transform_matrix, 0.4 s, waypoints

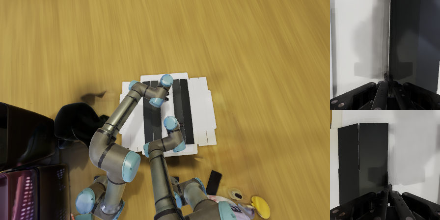R 440 -284 42, 1 -17 -99, -9 98 -17, 2. L 679 -157 39, -1 18 -98, -10 98 18, 3. Camera 366 -198 1035, 20 0 -98, 1 -100 1
right matrix: -0.996 -0.094 0.014 0.440 -0.095 0.981 -0.169 -0.284 0.002 -0.169 -0.986 0.042; gripper: 0.002
left matrix: -0.995 -0.096 -0.014 0.679 -0.097 0.980 0.176 -0.157 -0.003 0.177 -0.984 0.039; gripper: 0.003

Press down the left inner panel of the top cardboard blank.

right matrix: -0.995 -0.090 0.034 0.443 -0.095 0.966 -0.242 -0.292 -0.011 -0.244 -0.970 0.055; gripper: 0.000
left matrix: -0.995 -0.092 -0.035 0.676 -0.098 0.965 0.243 -0.150 0.012 0.245 -0.969 0.050; gripper: 0.000
